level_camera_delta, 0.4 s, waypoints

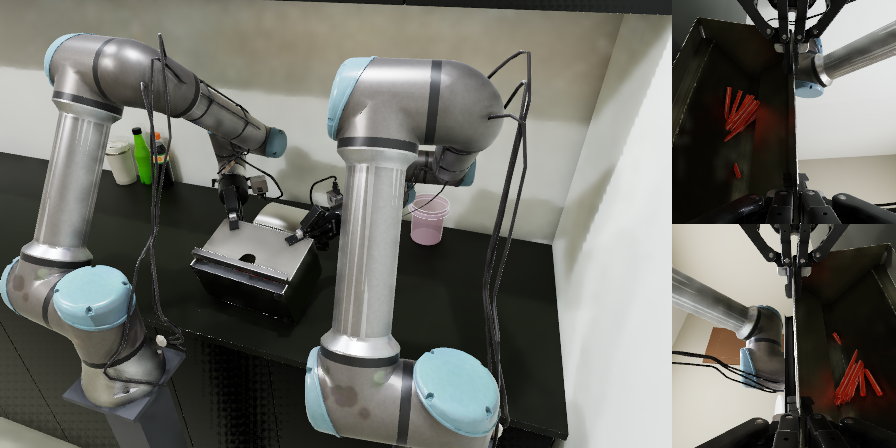R -102 582 823, -86 15 -49, 8 98 16, 6. L -243 583 886, 19 15 -97, -8 -98 -16, 6. Camera 744, 0 54 84, 100 1 0

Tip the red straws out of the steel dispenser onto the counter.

R498518484471501513494 L498520485471500513494
